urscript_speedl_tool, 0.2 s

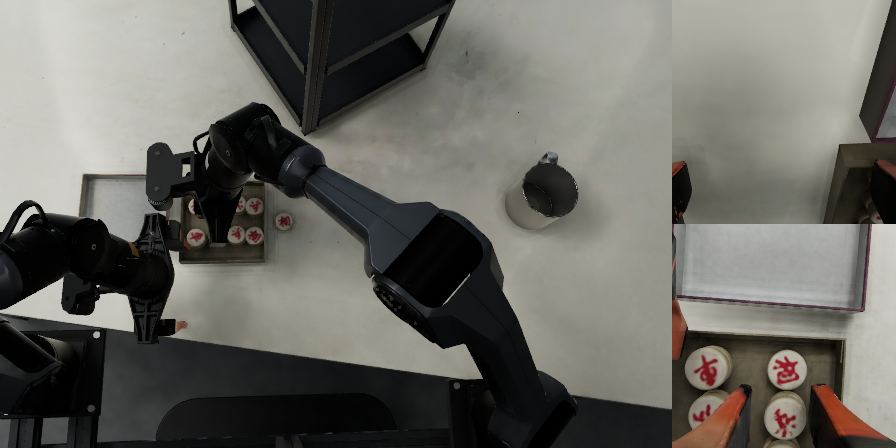R -108 817 264, -30 95 -4, -6 2 100, 35. L -141 828 145, 32 95 3, -2 -2 100, 100. Camera 858, 9 96 28, 100 -9 0

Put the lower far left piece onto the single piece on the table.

speedl(in_tool([0.031, 0.007, 0.024, 0.00, 0.00, 0.00]), a=5) # right
rq_move(165) # right
speedl(in_tool([0.001, 0.000, 0.003, 0.00, 0.00, 0.00]), a=5) # left
rq_move(0) # left
